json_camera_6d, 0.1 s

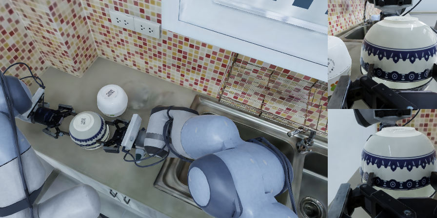R -262 95 949, -96 -16 23, 26 -82 51, 88. L -374 69 965, 96 28 -5, -27 82 -50, 88. Camera 962, 0 -53 -85
{"right": {"position": [-0.262, 0.095, 0.949], "rotation": [-0.104, -0.552, -0.828, 0.262, -0.818, 0.512], "gripper": 0.088}, "left": {"position": [-0.374, 0.069, 0.965], "rotation": [0.097, -0.497, -0.862, -0.265, 0.822, -0.504], "gripper": 0.088}}

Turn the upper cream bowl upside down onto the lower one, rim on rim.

{"right": {"position": [-0.295, 0.109, 0.950], "rotation": [-0.074, -0.574, -0.815, 0.196, -0.810, 0.552], "gripper": 0.088}, "left": {"position": [-0.338, 0.062, 0.970], "rotation": [0.071, -0.540, -0.839, -0.251, 0.804, -0.539], "gripper": 0.088}}
